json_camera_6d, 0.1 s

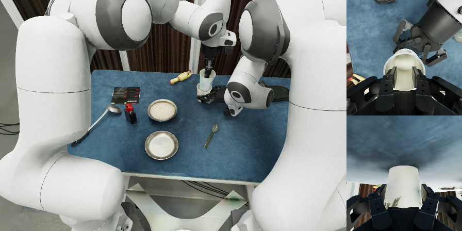R 147 -106 1007, -63 -14 77, -69 55 -47, 59. L 149 -187 918, 0 64 77, -13 76 -64, 27. Camera 746, 0 -64 -77
{"right": {"position": [0.147, -0.106, 1.007], "rotation": [0.359, 0.822, 0.442, -0.690, 0.553, -0.467], "gripper": 0.059}, "left": {"position": [0.149, -0.187, 0.918], "rotation": [0.992, 0.097, -0.081, -0.126, 0.760, -0.638], "gripper": 0.027}}

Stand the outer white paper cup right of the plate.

{"right": {"position": [0.147, -0.105, 1.007], "rotation": [0.359, 0.822, 0.442, -0.690, 0.553, -0.467], "gripper": 0.059}, "left": {"position": [0.145, -0.194, 0.906], "rotation": [0.990, 0.110, -0.091, -0.143, 0.759, -0.635], "gripper": 0.028}}
